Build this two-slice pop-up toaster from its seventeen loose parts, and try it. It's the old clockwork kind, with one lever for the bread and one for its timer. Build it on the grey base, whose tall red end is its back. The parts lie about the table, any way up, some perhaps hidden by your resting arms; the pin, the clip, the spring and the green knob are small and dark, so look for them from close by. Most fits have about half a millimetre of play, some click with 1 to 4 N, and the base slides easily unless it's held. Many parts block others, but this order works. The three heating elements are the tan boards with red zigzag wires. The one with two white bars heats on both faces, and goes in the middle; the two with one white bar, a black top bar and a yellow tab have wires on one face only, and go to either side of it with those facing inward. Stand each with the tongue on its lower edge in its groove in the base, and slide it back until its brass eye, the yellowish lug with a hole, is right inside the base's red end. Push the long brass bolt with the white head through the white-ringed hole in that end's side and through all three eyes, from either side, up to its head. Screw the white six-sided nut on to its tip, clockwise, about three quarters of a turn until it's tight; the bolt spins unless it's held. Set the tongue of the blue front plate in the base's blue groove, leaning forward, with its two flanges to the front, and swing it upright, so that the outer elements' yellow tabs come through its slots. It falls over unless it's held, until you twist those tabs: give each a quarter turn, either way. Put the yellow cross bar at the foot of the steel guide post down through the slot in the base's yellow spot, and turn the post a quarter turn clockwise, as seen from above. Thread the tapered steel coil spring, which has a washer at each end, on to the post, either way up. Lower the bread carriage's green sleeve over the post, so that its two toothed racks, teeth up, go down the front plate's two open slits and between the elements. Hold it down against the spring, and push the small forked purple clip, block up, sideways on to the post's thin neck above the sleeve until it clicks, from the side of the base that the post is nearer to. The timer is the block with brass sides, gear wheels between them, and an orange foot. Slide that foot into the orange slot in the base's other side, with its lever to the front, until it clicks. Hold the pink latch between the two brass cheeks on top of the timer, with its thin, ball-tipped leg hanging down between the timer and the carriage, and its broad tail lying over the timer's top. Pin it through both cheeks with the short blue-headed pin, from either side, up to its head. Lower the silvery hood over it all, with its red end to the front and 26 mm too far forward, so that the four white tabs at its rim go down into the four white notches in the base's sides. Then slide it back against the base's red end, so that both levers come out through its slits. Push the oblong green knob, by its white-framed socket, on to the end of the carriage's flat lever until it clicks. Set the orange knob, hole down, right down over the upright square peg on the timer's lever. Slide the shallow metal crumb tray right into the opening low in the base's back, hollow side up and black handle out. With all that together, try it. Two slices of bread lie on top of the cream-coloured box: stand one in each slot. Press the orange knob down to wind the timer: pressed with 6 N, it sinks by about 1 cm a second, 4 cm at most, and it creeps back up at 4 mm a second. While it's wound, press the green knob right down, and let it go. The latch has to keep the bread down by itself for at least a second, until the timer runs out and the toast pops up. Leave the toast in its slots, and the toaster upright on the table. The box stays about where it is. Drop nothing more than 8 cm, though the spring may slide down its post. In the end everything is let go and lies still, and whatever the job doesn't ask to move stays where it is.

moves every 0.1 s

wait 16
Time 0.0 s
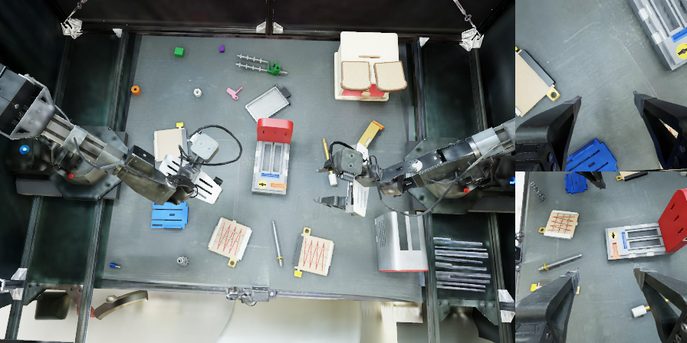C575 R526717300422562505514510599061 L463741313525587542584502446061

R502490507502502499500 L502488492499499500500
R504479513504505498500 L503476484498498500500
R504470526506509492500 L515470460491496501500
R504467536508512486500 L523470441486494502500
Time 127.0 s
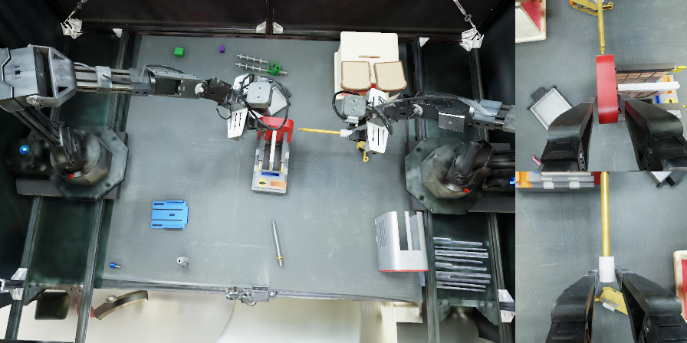C575 R550736338450587505510500600016 L502729341571570493489501401022

R493500499
R495500498
R496500498
R498500498
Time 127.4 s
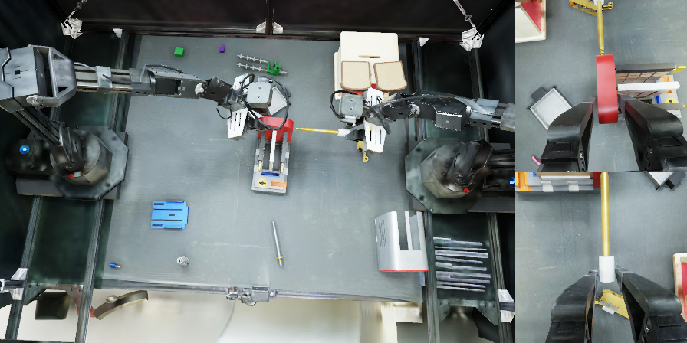C575 R549736338450587505510500599016 L502729341571570493489501401022

R498500497
R498499497
R498500498
R498500498
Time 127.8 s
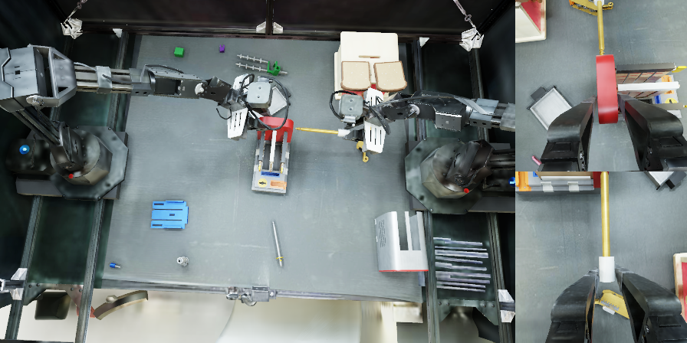C575 R549736338450587505510500599016 L502729341571570493489501401022

R498500498
R499499498
R499499498
R499499498
R499499498
R499499498
R499499498
R497499498
R496499499
R495500498
R495501499
R497501499
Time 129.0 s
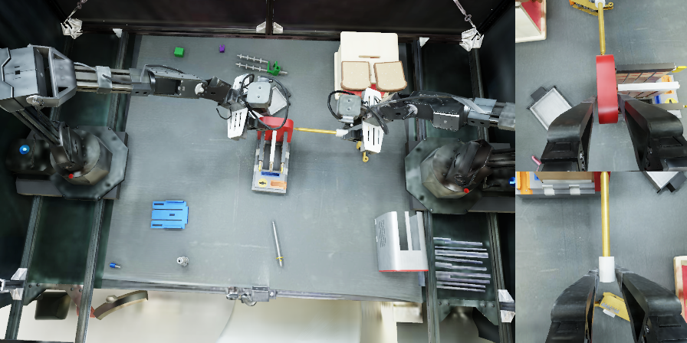C575 R547736338450587505510500600016 L502729341571570493489501401022

R498500499
hold
hold
hold
hold
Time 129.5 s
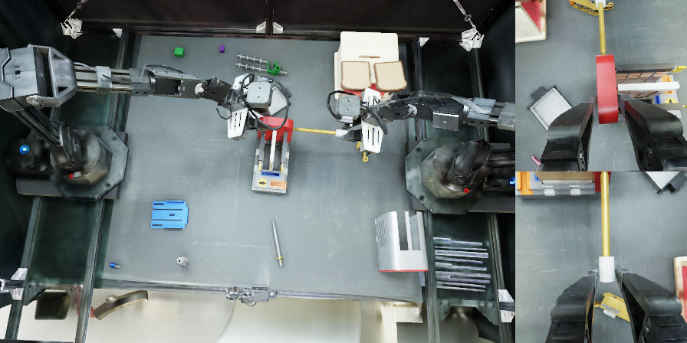C575 R547736338450587505510500600016 L502729341571570493489501401022

R498500500
R497500500
R496500500
R496500500
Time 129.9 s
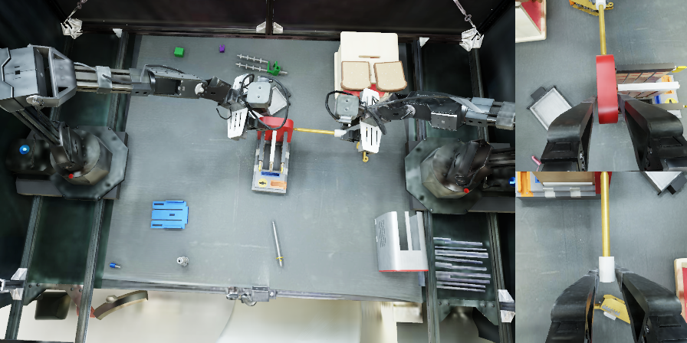C575 R546736338450587505510500600016 L502729341571570493489501401022

R496500501
R496500501
R496499500
R496500500
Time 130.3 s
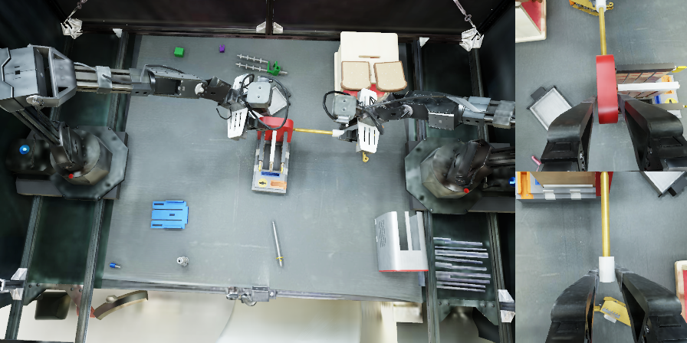C575 R545736338450587504510501600016 L502729341571570493489501401022

R496499501
R496499501
R496499501
R496499501
